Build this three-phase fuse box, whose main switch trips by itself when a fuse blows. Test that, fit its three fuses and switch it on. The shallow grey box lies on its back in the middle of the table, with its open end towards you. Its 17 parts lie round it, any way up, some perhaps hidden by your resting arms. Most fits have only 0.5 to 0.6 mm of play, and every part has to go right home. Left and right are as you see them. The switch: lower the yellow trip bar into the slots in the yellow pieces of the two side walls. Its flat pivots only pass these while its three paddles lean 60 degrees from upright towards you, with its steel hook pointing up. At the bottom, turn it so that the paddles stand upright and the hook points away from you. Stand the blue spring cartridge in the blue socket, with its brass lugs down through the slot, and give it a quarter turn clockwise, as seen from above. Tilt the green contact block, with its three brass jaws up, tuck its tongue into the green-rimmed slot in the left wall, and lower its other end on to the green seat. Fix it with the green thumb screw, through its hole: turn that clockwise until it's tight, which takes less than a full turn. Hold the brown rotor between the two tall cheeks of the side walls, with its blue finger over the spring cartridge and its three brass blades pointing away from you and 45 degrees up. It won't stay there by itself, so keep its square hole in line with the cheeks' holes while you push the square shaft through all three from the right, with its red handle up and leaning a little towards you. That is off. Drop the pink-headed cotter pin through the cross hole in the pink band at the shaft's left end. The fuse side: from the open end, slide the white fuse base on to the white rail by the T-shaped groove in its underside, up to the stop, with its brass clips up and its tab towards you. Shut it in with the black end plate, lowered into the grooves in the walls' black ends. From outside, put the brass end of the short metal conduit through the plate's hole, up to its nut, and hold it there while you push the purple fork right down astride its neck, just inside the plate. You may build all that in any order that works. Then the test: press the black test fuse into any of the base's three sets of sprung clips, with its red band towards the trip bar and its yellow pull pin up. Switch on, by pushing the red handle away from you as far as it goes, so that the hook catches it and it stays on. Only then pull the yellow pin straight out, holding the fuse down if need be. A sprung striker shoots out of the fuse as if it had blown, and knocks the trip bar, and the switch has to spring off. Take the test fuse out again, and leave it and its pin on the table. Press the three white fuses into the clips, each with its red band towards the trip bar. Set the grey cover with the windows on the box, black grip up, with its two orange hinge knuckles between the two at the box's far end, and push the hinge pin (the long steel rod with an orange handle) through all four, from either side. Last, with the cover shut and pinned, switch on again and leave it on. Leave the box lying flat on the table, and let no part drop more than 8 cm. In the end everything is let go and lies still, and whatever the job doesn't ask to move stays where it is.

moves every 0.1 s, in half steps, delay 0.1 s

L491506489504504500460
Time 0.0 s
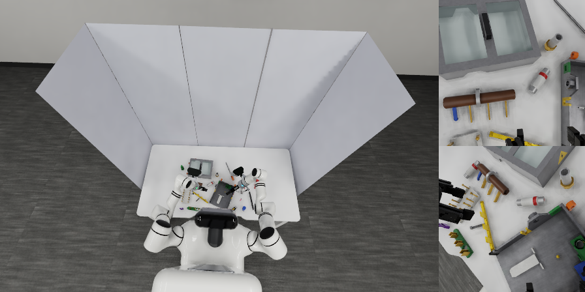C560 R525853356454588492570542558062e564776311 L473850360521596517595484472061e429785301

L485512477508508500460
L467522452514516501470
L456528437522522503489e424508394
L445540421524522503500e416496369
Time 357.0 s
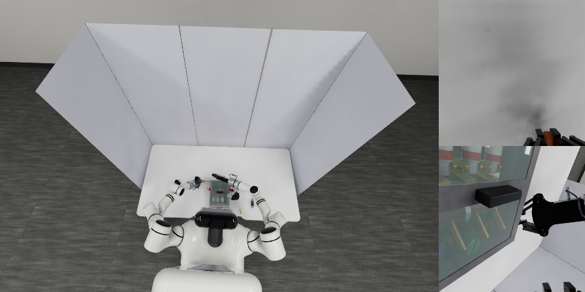C560 R495834382423540549443423473022e577784294 L470871382534581547500450587014e417781301

L528498500
L520498501
L518498501
L516500501
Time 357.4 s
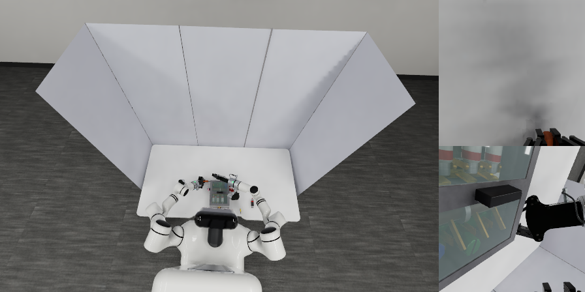C560 R495834382423540549443423473022e577784294 L476871382534581547500450587014e421783302

L514500501
L514500499
L518500499
L518500499e505496512
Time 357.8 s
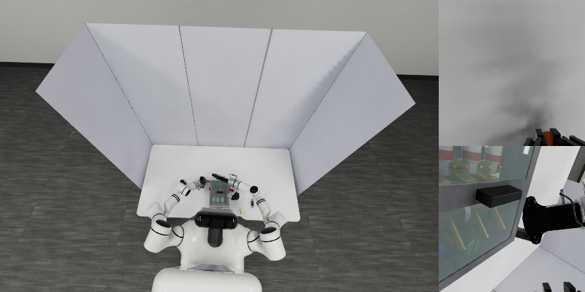C560 R495834382423540549443423473022e577784294 L479871382534581547500450586014e423783302

L514500499e503494512
L512500499
L510500499
L508500502
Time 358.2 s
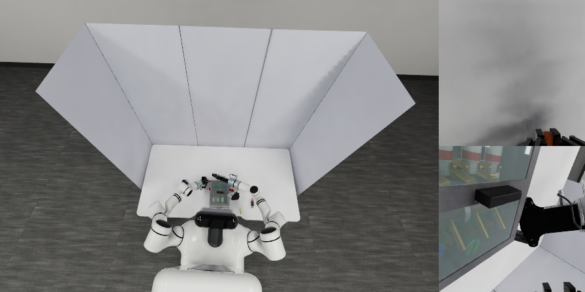C560 R495834382423540549443423473022e577784294 L482870382534581547500450586014e424783304

L508500502
hold
hold
hold
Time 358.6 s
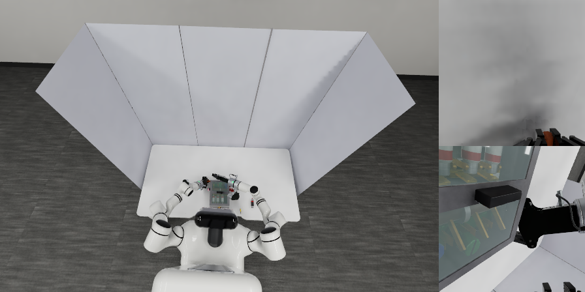C560 R495834382423540549443423473022e577784294 L483870382534581547501450586014e425783304

hold
L502500500500500500514
L502500500500500500508
L502500500500498500505
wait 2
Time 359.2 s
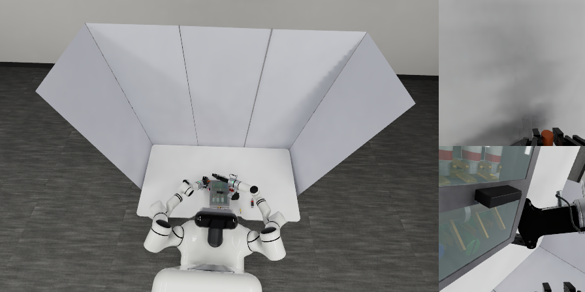C560 R495834382423540549443423473022e577784294 L483870382534581547500450586022e425783304

hold
R504502498510494491500 L494488492
R508502496517490483500 L489478487
R513504491530480466509 L479464479
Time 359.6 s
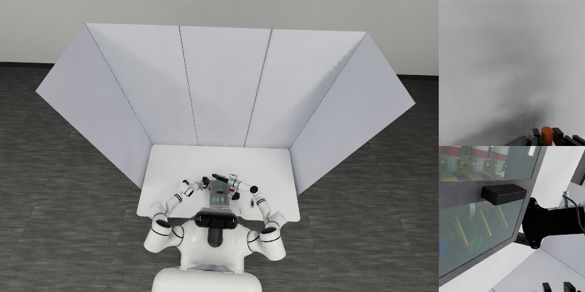C560 R495834381423541549440426468022e578784294 L483869381534581547500450586022e424783303

R521506489543472453509 L474452471
R530504492553464445506 L475452479498492502500
R530504492555458441500 L479456487496486504500e484496493
R530502492554454439500 L484460493496472506500e512506497
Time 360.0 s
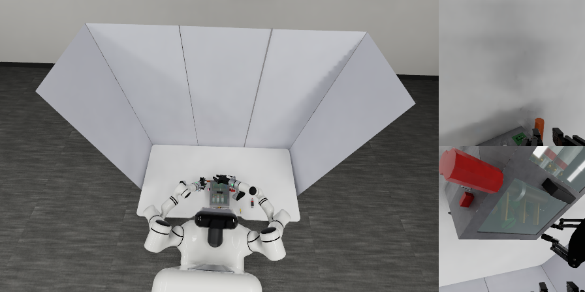C560 R499836378428552546433465435030e585780296 L479859377532582547496451587022e419783298

R530502492554450439500 L482466493494458508500
R530500492553446441500 L485472489494458508500
R529502490549446441500 L483478487496462508500e535506510
R527502490547442443500 L487486491498472504500e515498515
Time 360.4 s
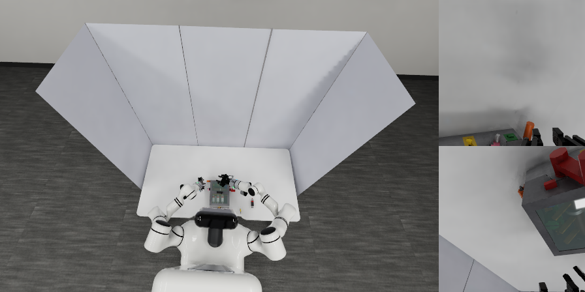C560 R504837375437565543461522410030e591772301 L475853374513586550473454585022e424786298

R527500490545438443500 L492488494500486504500
R528498494543438443500e508460532 L496492498500492502500
R526498492541436445500e502462532
R525502486535434448500 Le489488517
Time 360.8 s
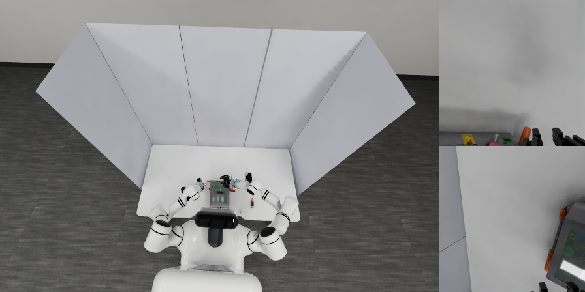C560 R509838372448576539520555419030e594763309 L473851373506586550465454582022e426786300

R527500490533430448500 Le485486519
R526496492531428450500
R523496491529428450500e486454533
R523496491525426452500e482458529
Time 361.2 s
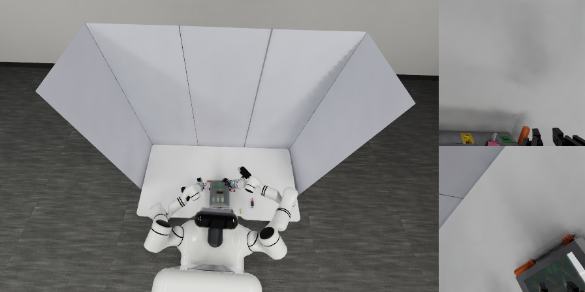C560 R515839369460585534576551460030e592752317 L473851373506586551465454582022e425784302

R521498487521424455500 Le487488517
R523496489519424457500 Le485486519
R523494491517422457500
R521494489514422459500
